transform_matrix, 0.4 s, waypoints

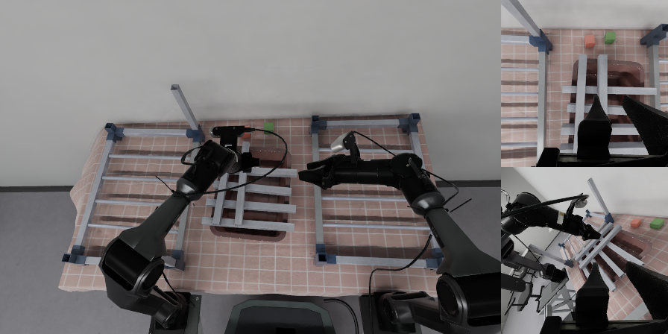R 308 -81 257, 22 88 -42, 66 -45 -61, 49. L 369 104 192, 38 -9 -92, -9 -99 6, 45. Camera 5 -2 941, 42 9 -90, 0 -100 -9
right matrix: 0.722 0.655 0.221 0.308 0.140 -0.452 0.881 -0.081 0.677 -0.605 -0.419 0.257; gripper: 0.049
left matrix: 0.921 -0.086 0.381 0.369 -0.055 -0.994 -0.090 0.104 0.386 0.061 -0.920 0.192; gripper: 0.045

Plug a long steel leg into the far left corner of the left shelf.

right matrix: 0.723 0.655 0.221 0.308 0.141 -0.452 0.881 -0.081 0.677 -0.605 -0.419 0.257; gripper: 0.050
left matrix: 0.931 -0.085 0.356 0.366 -0.062 -0.995 -0.075 0.101 0.360 0.048 -0.932 0.182; gripper: 0.044
